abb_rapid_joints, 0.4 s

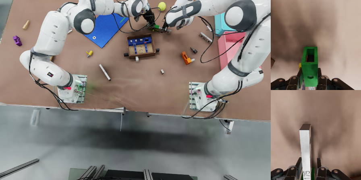R joints 17 30 14 -120 11 160 121, 517 -181 26, 5 26 -96, -98 22 1, 29. L joints -30 60 -20 -69 -19 142 -104, 539 -108 43, -10 -49 -87, 98 -21 0, 28. Camera -246 9 1035, 22 1 -98, 6 -100 0
T_ROB_R: MoveAbsJ [16.8,30.4,13.8,-120.5,11.3,160.5,120.7], vmax, fine, tool0;
T_ROB_R: g_MoveTo 29.4;
T_ROB_L: MoveAbsJ [-30.3,60.3,-20.0,-68.7,-19.1,142.1,-103.7], vmax, fine, tool0;
T_ROB_L: g_MoveTo 28.5;

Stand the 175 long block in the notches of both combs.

T_ROB_R: MoveAbsJ [19.1,32.5,12.4,-117.7,10.4,160.1,122.2], vmax, fine, tool0;
T_ROB_R: g_MoveTo 28.7;
T_ROB_L: g_MoveTo 0.0;
